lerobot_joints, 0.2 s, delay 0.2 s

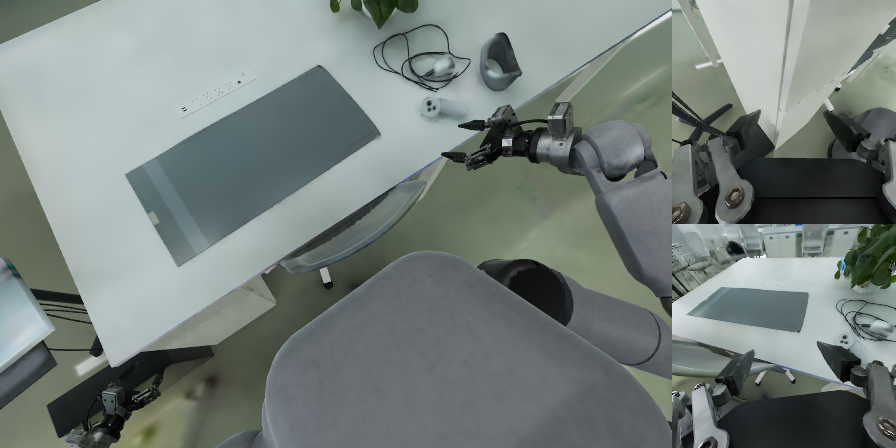R joints -138 52 112 123 56 -30 -49, 299 -446 231, 74 33 -58, 40 -92 -1, 88. L joints 76 -44 -47 -53 -23 -16 74, 325 513 -133, 58 -59 -56, -65 -75 11, 88. Camera 96 19 915, 26 -17 -95, -56 -83 0
{"right_j1.pos": -137.7, "right_j2.pos": 52.0, "right_j3.pos": 111.7, "right_j4.pos": 122.6, "right_j5.pos": 55.8, "right_j6.pos": -30.0, "right_j7.pos": -48.7, "right_grip.pos": 100, "left_j1.pos": 75.7, "left_j2.pos": -43.8, "left_j3.pos": -47.0, "left_j4.pos": -52.6, "left_j5.pos": -22.7, "left_j6.pos": -15.9, "left_j7.pos": 73.9, "left_grip.pos": 100}

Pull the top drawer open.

{"right_j1.pos": -137.7, "right_j2.pos": 52.0, "right_j3.pos": 111.7, "right_j4.pos": 122.6, "right_j5.pos": 55.8, "right_j6.pos": -30.0, "right_j7.pos": -48.7, "right_grip.pos": 100, "left_j1.pos": 70.6, "left_j2.pos": -44.5, "left_j3.pos": -40.0, "left_j4.pos": -47.8, "left_j5.pos": -21.2, "left_j6.pos": -19.8, "left_j7.pos": 73.7, "left_grip.pos": 100}
